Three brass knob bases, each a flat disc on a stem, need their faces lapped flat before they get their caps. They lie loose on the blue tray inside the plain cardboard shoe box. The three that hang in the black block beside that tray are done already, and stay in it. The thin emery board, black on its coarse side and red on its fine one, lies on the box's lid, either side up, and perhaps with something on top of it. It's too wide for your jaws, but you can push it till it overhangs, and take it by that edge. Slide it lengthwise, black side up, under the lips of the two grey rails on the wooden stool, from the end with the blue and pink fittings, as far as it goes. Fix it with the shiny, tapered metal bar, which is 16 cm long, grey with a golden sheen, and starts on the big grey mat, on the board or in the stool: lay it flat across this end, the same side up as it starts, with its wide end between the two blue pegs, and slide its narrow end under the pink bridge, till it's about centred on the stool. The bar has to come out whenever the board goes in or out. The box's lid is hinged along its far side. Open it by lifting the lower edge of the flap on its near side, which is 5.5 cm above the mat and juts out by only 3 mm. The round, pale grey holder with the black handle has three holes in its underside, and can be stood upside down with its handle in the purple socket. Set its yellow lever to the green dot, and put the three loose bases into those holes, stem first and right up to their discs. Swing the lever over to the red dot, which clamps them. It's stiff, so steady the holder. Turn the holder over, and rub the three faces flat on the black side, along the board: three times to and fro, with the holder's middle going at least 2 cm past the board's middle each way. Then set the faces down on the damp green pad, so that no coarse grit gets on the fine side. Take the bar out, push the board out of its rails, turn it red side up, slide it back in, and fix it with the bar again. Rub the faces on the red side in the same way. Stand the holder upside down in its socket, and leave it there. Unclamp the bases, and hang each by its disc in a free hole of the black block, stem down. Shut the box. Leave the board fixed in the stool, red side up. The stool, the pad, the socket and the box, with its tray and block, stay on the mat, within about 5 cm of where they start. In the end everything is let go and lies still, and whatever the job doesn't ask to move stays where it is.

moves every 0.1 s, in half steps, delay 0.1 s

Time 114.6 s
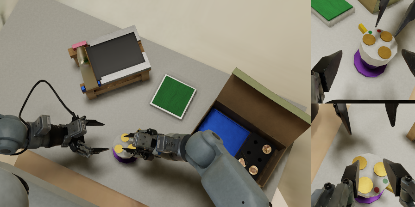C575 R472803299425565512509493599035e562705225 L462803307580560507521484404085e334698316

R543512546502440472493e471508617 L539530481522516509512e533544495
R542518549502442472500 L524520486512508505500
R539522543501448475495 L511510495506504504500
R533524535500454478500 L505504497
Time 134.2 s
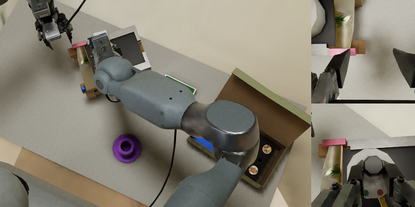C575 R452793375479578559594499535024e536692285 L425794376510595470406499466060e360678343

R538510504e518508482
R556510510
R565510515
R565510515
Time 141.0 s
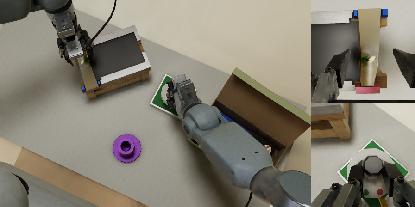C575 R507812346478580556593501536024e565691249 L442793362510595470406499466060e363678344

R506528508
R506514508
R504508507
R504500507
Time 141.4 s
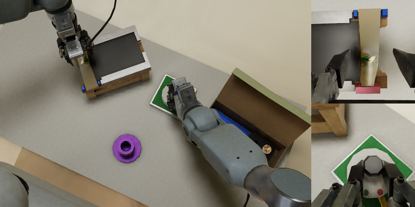C575 R508818347478579557593501535024e562695250 L442793362510595470406499466060e363678344

R504500505 Le502490504
R504500503 Le502490504
R504500503
R504500503
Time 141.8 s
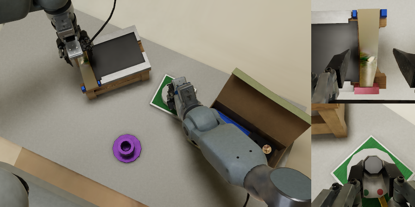C575 R508818348478579557593501536024e562695251 L442793361510595470406499465060e364678344

R504500503
R504500503
R504500503
R504500503
R504500503 L500518500
R504500503 L500534500
R504500503 L495554498
R504500503 L493562499
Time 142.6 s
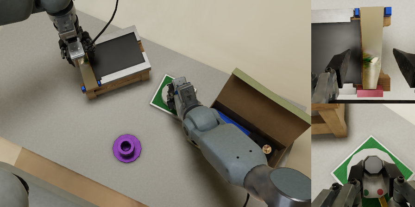C575 R508818348478579557593501536024e562695251 L443797362511595470406500466060e365679345

R504500503 L492550497501500502485
R504500503 L493536499501500502485
R504500503 L496518500500500500460
R504500503 L497508499498500501460
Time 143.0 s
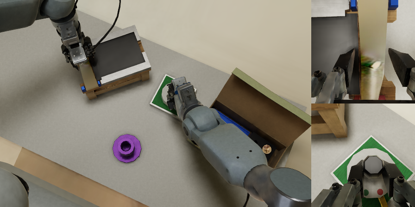C575 R508818348478579557593501536024e562695251 L443806362511595471406500466042e368683344

R504500503 L496504500498500501463
R504500503 L496502500500500500464
R504500503 L496502500500498500464
R504500503 L496504500
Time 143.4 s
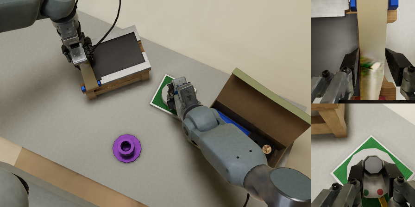C575 R508818348478579557593501536024e562695251 L443806362511595470406500466037e369683344

R504500503 L496504500
R504500503 L496502500
R504500503 L496502500
R504500503 L496504500
R504500503 L496504500
R504500503 L496502500
R504500503 L496502500
R504500503501498497524 L496504500
R504500503501498497524 L496504500
R504500503499500498521 L496502500
R505500502499500498507 L496502500
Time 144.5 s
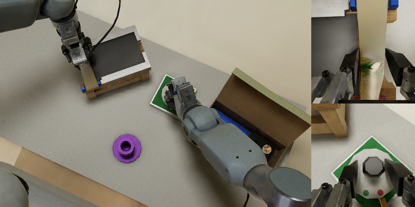C575 R507818347478579557593500536043e562695251 L443806362511595470406500466037e368683344

R506498504 L496504500
R507498505 L496504500
R506498504 L496502500
R504496505 L496502500
R506476499 L498500492
R508456494 L502498486
R504426500 L506498472
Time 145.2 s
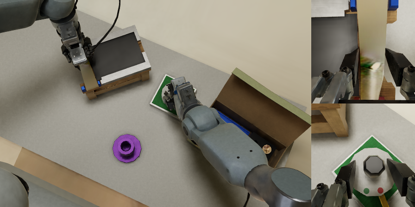C575 R508816347478580556593500536046e563693250 L443806361511595470406500465037e368683344

R494406510 L509500464
R465410560503500501484 L507486474
R441426598503500501484e476508552 L503474487
R427448618504500498475e455526576 L484448503
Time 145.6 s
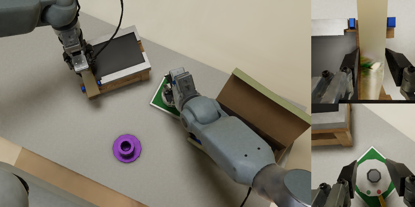C575 R501799354478580555593500537034e563689254 L444804355510595470406499466037e365681344

R434470619502502499483 L468432507
R437500611499502498478 L434448510
R446512611501502497486 L413470509
R467514583501502497486 L414534507
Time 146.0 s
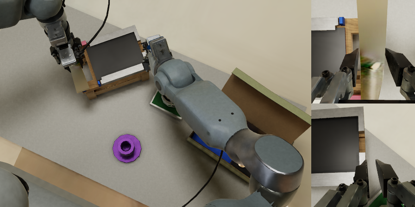C575 R487797374478580555593500536010e553693268 L434794357511595470406500465037e357678342

R485512552499504498494 L436586505e486542480
R503506525 L445620496e506564486
R503498510 L446628500
R508498503e503482510 L453620503
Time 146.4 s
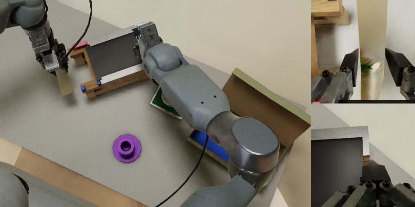C575 R483799383479581555594500535000e545695276 L422812358511595470406501466037e354684338

R508498503e501480511 L453614503
R510496506 L465588502
R505496506 L480564501
R504496505 L493536504
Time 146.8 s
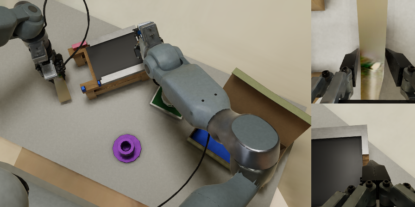C575 R483800383479581555594500535000e545693277 L415832358511595470406500466037e360694337

R504496505 L496520500
R506496504 L494508501
R506496504e501488506 L496504500
R504496505e501488506
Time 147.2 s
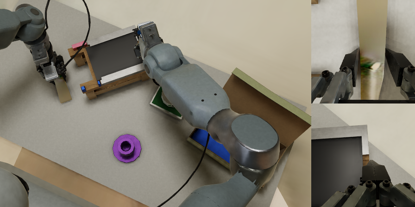C575 R483800383479581555594501535000e545693278 L415835358511595470406500465037e362696337

R505496506
R503496505
R504496505
R504496505
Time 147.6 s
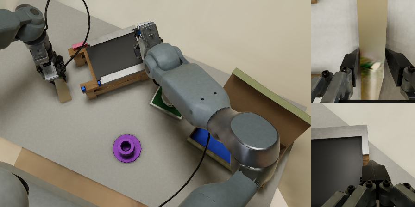C575 R483800383479581555594500535000e545692278 L415835358511595470406500465037e362696337

R507496505
R507496505
R504496505
R504496505
R504496505
R504496505
R504496505
R504498505
R504500503
hold
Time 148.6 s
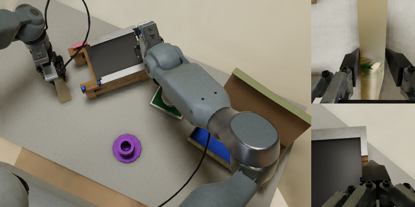C575 R484799383480581555594500535000e545692278 L415836358511595470406500465037e362697337

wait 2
R497512499 L500500500500502500516
R496524497 L500500500500502500516
R495540494 L502500499500500500513
R496546493
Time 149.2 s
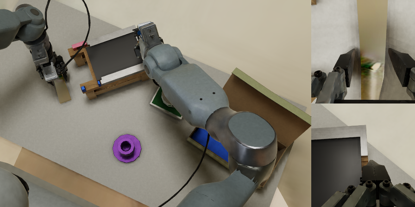C575 R483803384480580556594500535000e543694279 L415836358511595470406500466051e362696337

R497536495 L500478500
R501524497 L500456500
R494510496 L506448504512496479500
R488506493 L513454500521492461500
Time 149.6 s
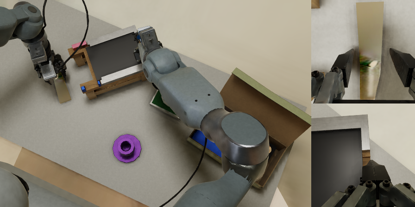C575 R483808383480581556594499535000e541697279 L417829359517595474407508465051e354692335

R474502488 L498464487524490455500
R462502485 L511472481528492448500
R452500484 L509476478527490447494
R448500481 L505478478525490447494
